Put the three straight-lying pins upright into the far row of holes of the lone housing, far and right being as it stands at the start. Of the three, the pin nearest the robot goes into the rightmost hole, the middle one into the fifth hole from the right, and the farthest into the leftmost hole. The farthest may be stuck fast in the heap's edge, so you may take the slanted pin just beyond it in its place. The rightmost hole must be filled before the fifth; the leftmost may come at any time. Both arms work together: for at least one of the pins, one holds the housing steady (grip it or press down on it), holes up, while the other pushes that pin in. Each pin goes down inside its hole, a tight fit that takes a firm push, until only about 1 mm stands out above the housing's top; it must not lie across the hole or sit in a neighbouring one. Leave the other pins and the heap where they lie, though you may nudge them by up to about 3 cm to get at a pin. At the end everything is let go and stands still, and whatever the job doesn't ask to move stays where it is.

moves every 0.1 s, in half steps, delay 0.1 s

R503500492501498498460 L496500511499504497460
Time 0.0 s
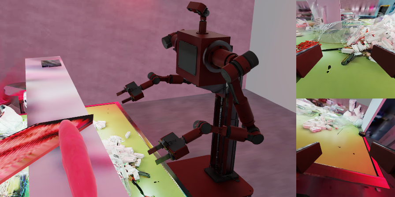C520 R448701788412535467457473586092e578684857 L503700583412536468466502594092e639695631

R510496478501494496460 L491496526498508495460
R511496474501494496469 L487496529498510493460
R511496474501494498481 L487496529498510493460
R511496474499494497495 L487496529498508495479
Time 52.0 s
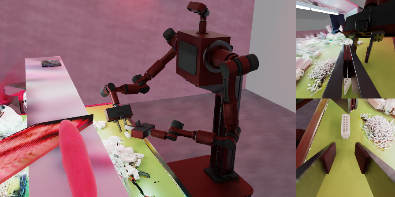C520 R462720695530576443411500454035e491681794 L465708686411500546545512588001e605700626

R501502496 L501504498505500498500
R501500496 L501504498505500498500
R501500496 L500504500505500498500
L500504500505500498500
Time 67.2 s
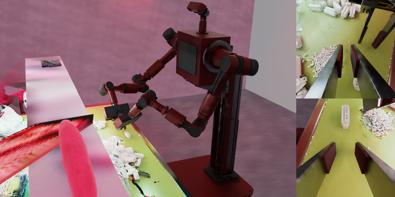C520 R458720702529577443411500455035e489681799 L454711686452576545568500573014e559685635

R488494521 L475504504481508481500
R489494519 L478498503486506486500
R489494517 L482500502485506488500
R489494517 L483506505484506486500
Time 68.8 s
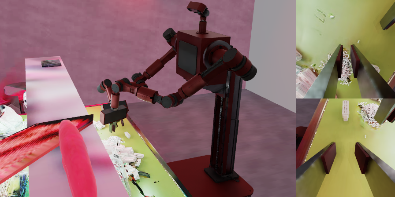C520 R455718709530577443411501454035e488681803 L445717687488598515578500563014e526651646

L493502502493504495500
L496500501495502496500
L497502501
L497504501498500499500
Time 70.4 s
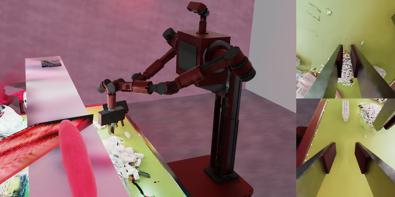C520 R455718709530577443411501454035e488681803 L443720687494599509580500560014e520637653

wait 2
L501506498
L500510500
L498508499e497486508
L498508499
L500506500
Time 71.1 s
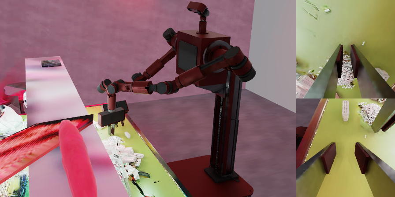C520 R455718709530577443411501454035e488681803 L443722687494599509580500560014e520636653

L500506500
L500506500e496488505
L500504500
Le496488505
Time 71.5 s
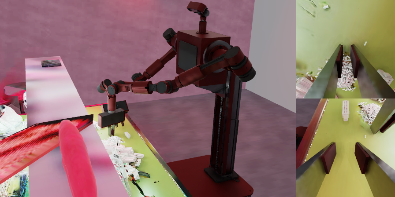C520 R455718709530577443411501454035e488681803 L443723687494599509580500560014e520636654

L501502498e497494501
L501502496e499500497
L501502492
L503502492e501504496
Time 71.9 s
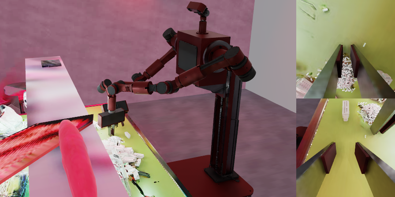C520 R455718709530577443411501454035e488681803 L443723687494599509580499560014e521637653

L502502494
L502504494e499502497
L502502494
L503502497
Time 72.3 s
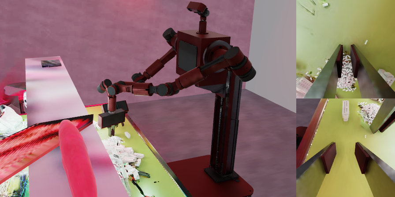C520 R455718709530577443411501454035e488681803 L444723686494599509580499560014e521639652

L504502495
L501500496
Le497494501
hold
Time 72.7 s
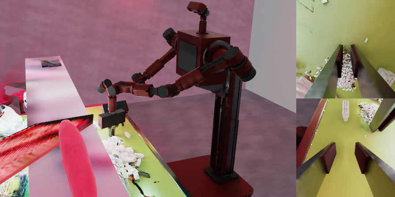C520 R455718709530577443411501454035e488681803 L444724686494599509580499560014e522641651

hold
hold
L500500500498500499494
L500500500500500500494
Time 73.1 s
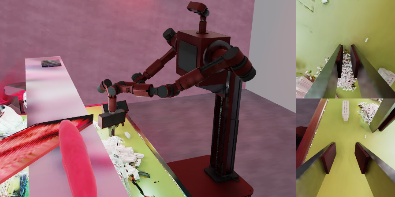C520 R455718709530577443411501454035e488681803 L444724685494599509580500560008e522641651

hold
hold
hold
hold
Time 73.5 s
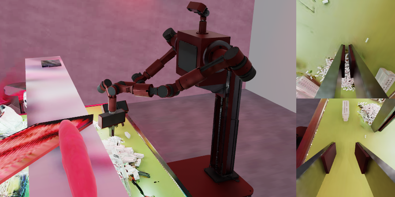C520 R455718709530577443411501454035e488681803 L444724686494599509580500560006e522640651

L500502500
hold
L500500500500500500494
L500500500500500500494
hold
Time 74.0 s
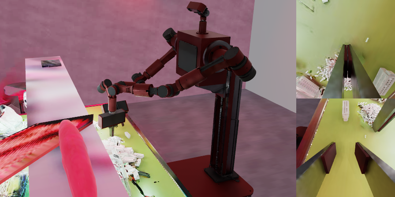C520 R455718709530577443411501454035e488681803 L444724686494599509580500560001e522641651

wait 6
L499490502501502503500
L499480504502506507500
L500482500500518513500
L501486498498530516500
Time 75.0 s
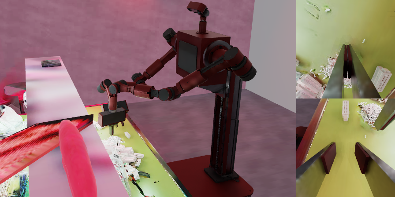C520 R455718709530577443411501454035e488681803 L444720687489599511584504554001e524647648

L503488499498534516500
L503486497499534515500
L505484498497534514500
L505484498496532516500
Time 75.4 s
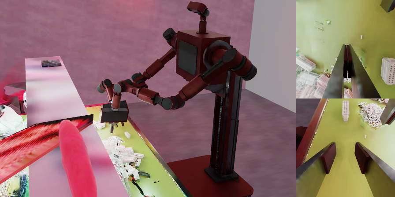C520 R455718709530577443411501454035e488681803 L444716686479597513594516530001e528656641

L505484498496532516500
L508486496495534515500
L508484496495534515500
L510484495494532517500
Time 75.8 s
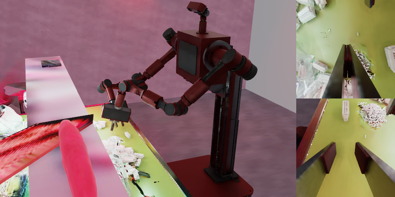C520 R455718709530577443411501454035e488681803 L445712686471594516596528504001e532662635

L510484495491532518500e525532483
L510484495491532518500e527532490
L513484498494530517500
L514486497493530519500
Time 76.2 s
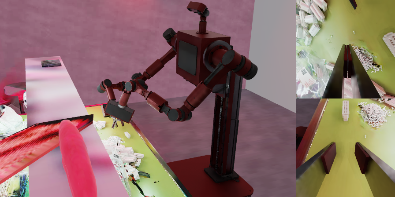C520 R455718709530577443411501454035e488681803 L447708685463591519589541479001e537668630

L513486494494530523500
L515486495496528524500e543542481
L515488495503518529500e564558493
L516488497510508531500
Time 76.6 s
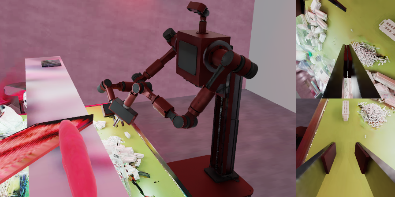C520 R455718709530577443411501454035e488681803 L450704685449582527573557462001e546676624

L517490495512504532500
L517490495516502533500e595564496
L517490495518500534500e604562507
L518492496518498532500
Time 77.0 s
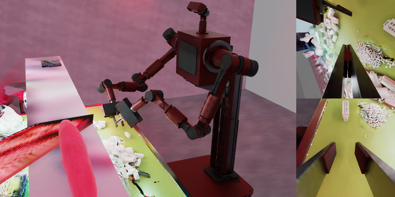C520 R455718709530577443411501454035e488681803 L453701684431563536554578469001e564688621

L519494494516500531500
L519494494516500531500
L520494497519498530500e595532515
L520494497524496528500e589526524
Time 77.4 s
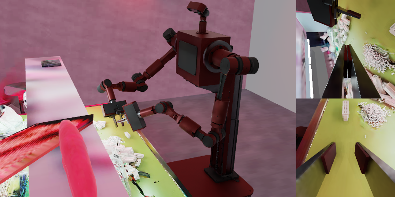C520 R455718709530577443411501454035e488681803 L456698683418538542533592481001e583696621

L518494496531494515500
L518498496534492506500
L517498495537492503500
L516498497537494498500
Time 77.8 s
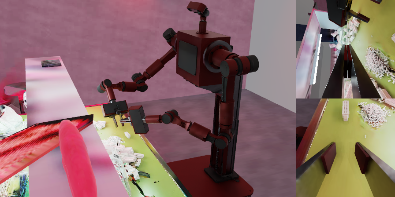C520 R455718709530577443411501454035e488681803 L460697682413520545525597506001e597699625

L516500497536494494500
L516500497539494493500
R505500491 L514502497537496492500
R508502484 L514504497535496491500
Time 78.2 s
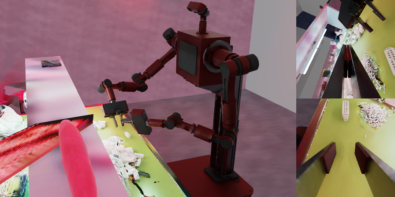C520 R455718708530577443411500454035e488681803 L463696682412511546529589534001e604700628

R509504482 L514506497538496490500
R511504483 L512506496538496490500
R511504483 L511508498536498489500
R509502482 L511510498536498489500
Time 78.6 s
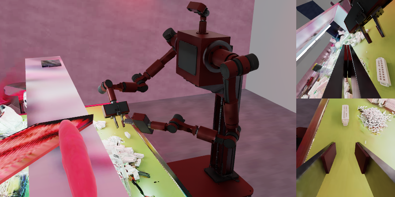C520 R457718704529576443411500454035e489681800 L466697682411505546534573559001e608700628

R509502482 L510512497534498487500
R509504482 L507514498534500487500
R511504483 L505516498534500487500
R511504483 L505518498533500486500
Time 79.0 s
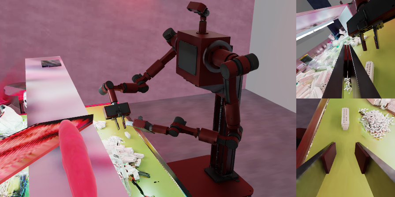C520 R459719700529576443411500454035e489681798 L467701680411501546540551576001e609700627

R506502489 L504510499520500492500
R505500491 L502510501515500493500
R506502489 L500514500520500490500
R506502489 L501514498520500490500
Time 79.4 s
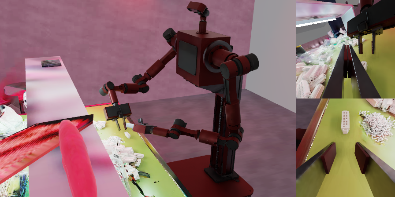C520 R460720698529576443411500454035e490681796 L468703680411500546543535583001e609700624

R502502494 L503508499513500494500
R502502494 L500508500510500495500
R505502493 L500512500513500494500
R505500493 L500510500513500494500
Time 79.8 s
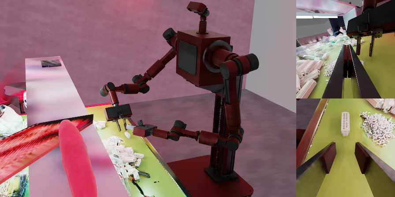C520 R461720696529576443411500454035e490681795 L468706680411500546544524586001e609700623

R502500494 L500508500511500493500
R502502494 L500508500508500494500
R504502495 L500508500508500496500
R503500497 L500506500508500496500
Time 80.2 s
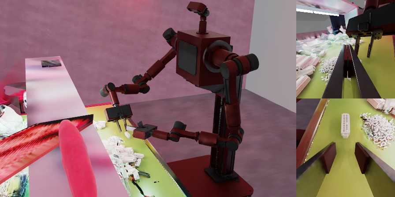C520 R462720695529576443411500454035e491682794 L468707680411500546545515588001e608700622

R501500498 L500506500508500496500
R501502496 L500506500506500496500
R501502496 L500506500505500498500
R501500496 L500504500505500498500
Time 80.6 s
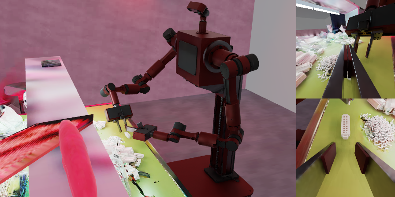C520 R462720694529576443411500454035e491682794 L468709680411500545545510589001e608700620

L500504500505500498500
R501500498 L500506500505500498500
R501502496 L500506500505500498500
L500506500505500498500
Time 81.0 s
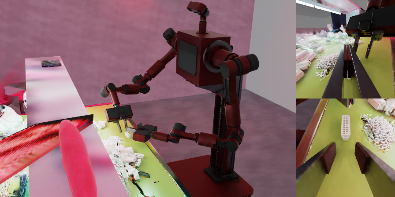C520 R462721694530576443411500454035e491681793 L468710680411500545545505589001e607700619

R503500499 L500504500505500498500
R503500497 L498504499505500498500
R501500496 L498506499505500498500
hold
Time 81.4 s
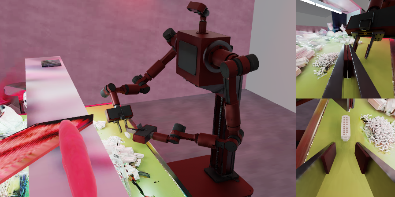C520 R463721693530576443411500454035e491681793 L468711680411500545545501589001e607700619

Le504500508
hold
hold
hold
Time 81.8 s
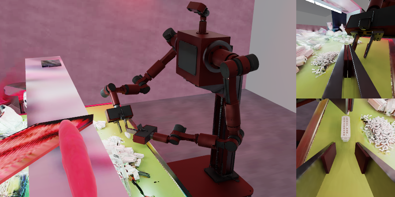C520 R463721693530576443411500454035e491681793 L468711681411500546546500589001e607700619

hold
hold
hold
R503502497500498500490 L503500499
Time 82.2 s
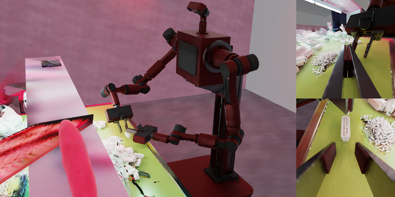C520 R463721693530576443411500454035e491681793 L468711681411500546546501589001e607700619

R505502493500498500490 L503502499
R503500492
R503502492 L501502498
R504502495
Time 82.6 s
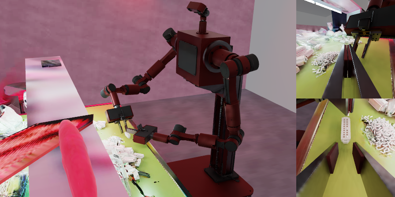C520 R464721692530576443411500454026e491681792 L468711680411500546546500589001e607700619

R504500495
R502500494 L503502499
R502502494
R501502496
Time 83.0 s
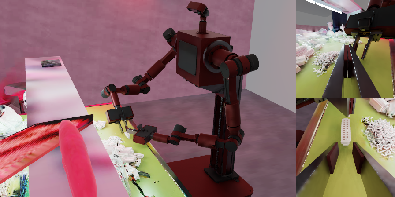C520 R464721691530576443411500454026e492681791 L468711680411500546546501589001e607700618

R503500497
R503500497 L501502498
R501500496500500500495 L503502499
R501502496500500500495 L503502499
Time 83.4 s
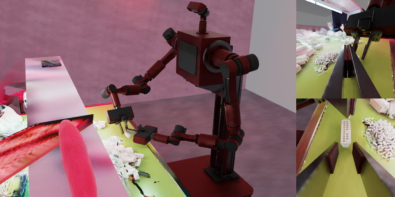C520 R465721690530576443411500454023e492681791 L468712680411500545545501589001e607700618

R501502496 L503502497
R501500496 L501502496
R504500495 L501504498
R503502497 L503502499
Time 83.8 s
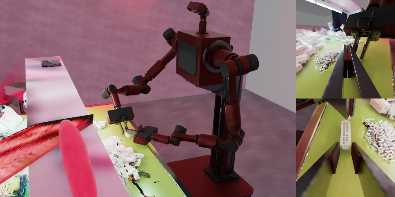C520 R465722689530576443411500454022e492681790 L469712679411500545545501589001e607700617

R501500498500500500485
R500500500500500500485
R500500500500500500491
R500500500500500500491
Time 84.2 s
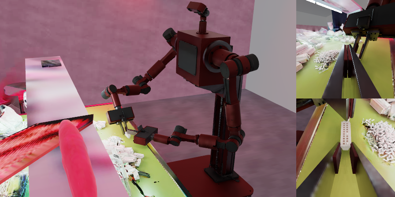C520 R465722689530576443411500454016e492681790 L469712679411500545545501589001e607699617

R500500500500500500491
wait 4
L500504500
L500504500
L500504500
L502506501
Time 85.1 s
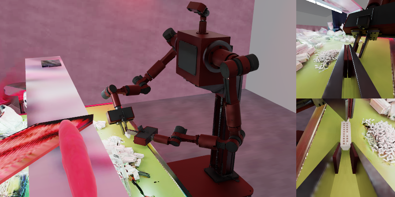C520 R465722689530576443411500454016e492681790 L469713679411500545545501589001e607699617

L502506501
L500506500
L500506500
L503504499
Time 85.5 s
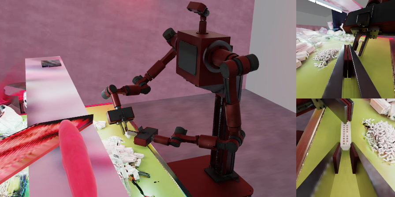C520 R465722689530576443411500454016e492681790 L469714679411500545545501589001e607699616

L503504499
L500504500
hold
hold
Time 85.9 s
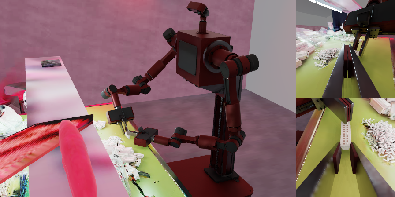C520 R465722689530577443411500454016e492681790 L469714679411499545545501589001e607699616

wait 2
L502504501
L502506501
L500506500
L501506498
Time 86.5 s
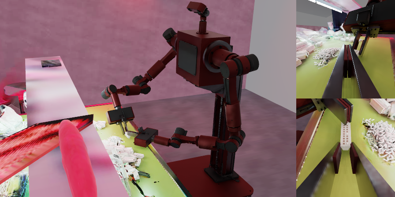C520 R465722689530577443411500454016e492681790 L469715679411499545545501589001e607699615

hold
L502504501
L502506501
L502506501
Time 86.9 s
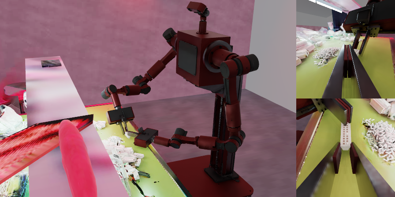C520 R465722689530577443411500454016e492681790 L470715679411499545545501589001e606699615

L503508499
L503508499
L502506501
L502506501
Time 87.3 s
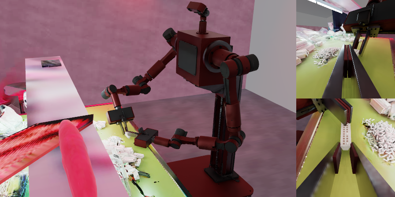C520 R465722689530577443411500454016e492681790 L470715679411498545545500589001e606699614

L502506501
L502506501
L500504500
L500504500
L502506501
L502506501
L502506501
L502506501
L502504501
L502504501
L502506501
L497496501501500498514
L496486501501500498508
L497486501499500497500
L498484499497500497500
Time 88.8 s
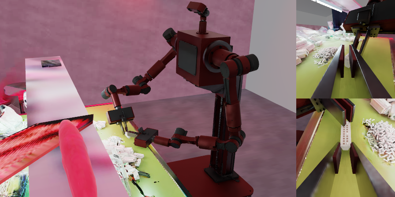C520 R465722689530577443411500453016e492681790 L470715679411501546546499589007e607699616

L497490497496500494500
L495498496496500492500
L496500499498500495493
L498500499499500497493
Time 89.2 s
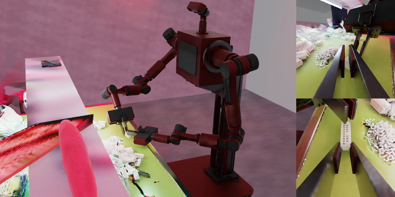C520 R465722689530576443411500453016e492681790 L469714679411506546546499589000e609700620

hold
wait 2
L500502500
L500506500
L500504500
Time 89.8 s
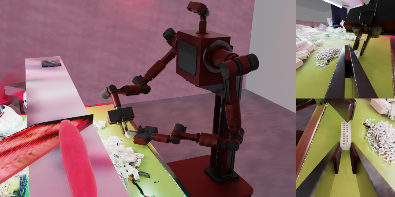C520 R465722689530576443411500454016e492681790 L469714678411506545545499589000e609700621

L500506500
L502506501
L502506501
L500506500
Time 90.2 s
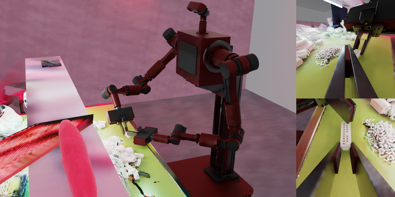C520 R465722689530576443411500454016e492681790 L469715678411506545545500589000e609700621

L500506500
L502508501
L502508501
L503508499
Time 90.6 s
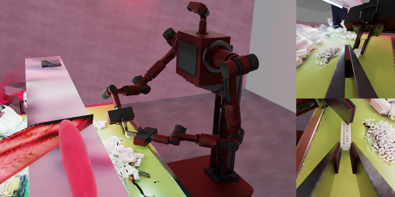C520 R465722689530577443411500454016e492681790 L469715678411505545545500589000e609700620

L503508499
L502506501
L502504501
L502506501
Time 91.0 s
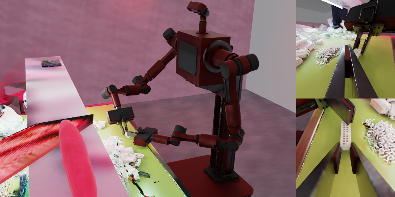C520 R465722689530577443411500454016e492681790 L469715678411505545545500589000e609700620

L500506500
L500504500
L502504501
L502506501
L502506501
L502504501
L502504501
L502506501
L502504501
L501504503
L502506501
L500504500
L500492500500500500514
L502482501500500500508
L502476501
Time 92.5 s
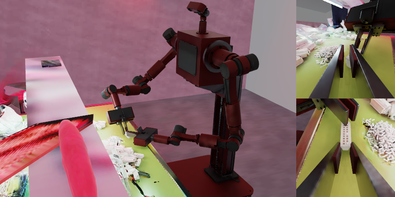C520 R465722689530577443411500454016e492681790 L470715679411506546546499589008e609700620

L500486500
R500500500500500500520 L505488498
R500500500500500500520 L510480495
R500500500500500500506 L510484495
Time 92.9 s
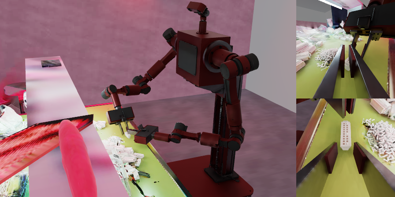C520 R465722689530577443411500454035e492681790 L471710678411506546546499589007e612700622

L513492494
L518494492
L518492492
L510496495
